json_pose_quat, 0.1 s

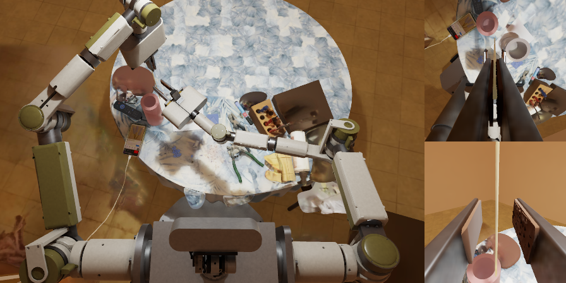R 591 200 342, 65 76 0, 76 -65 0, 30. L 601 211 462, -1 -1 -100, 77 -64 0, 2. Camera 20 10 1358, 33 0 -94, 1 -100 1
{"right": {"position": [0.591, 0.200, 0.342], "rotation": [0.294, -0.643, -0.296, -0.642], "gripper": 0.030}, "left": {"position": [0.601, 0.211, 0.462], "rotation": [0.001, 0.905, 0.426, -0.004], "gripper": 0.002}}

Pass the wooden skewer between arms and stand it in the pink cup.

{"right": {"position": [0.581, 0.155, 0.308], "rotation": [0.271, -0.691, -0.261, -0.617], "gripper": 0.031}, "left": {"position": [0.607, 0.234, 0.458], "rotation": [0.003, 0.906, 0.422, -0.013], "gripper": 0.000}}
